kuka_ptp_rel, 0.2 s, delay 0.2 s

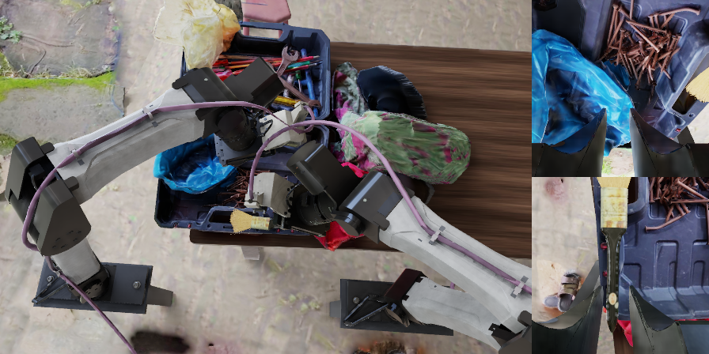R joints 52 70 51 -46 -18 -30, 133 -87 126, 2 51 -86, 100 -7 -2, 23. L joints -47 106 93 -64 8 30, 248 33 141, 5 -26 -96, -98 -21 1, 20. Camera -40 -31 884, 32 1 -95, 7 -100 1

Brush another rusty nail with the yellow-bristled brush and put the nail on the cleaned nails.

R: PTP_REL {A1 -0.04, A2 -0.11, A3 0.00, A4 -0.13, A5 0.02, A6 0.00}
R: GRIP(23.1)
L: PTP_REL {A1 -1.26, A2 2.42, A3 -0.42, A4 2.36, A5 -0.10, A6 -0.83}
L: GRIP(19.8)
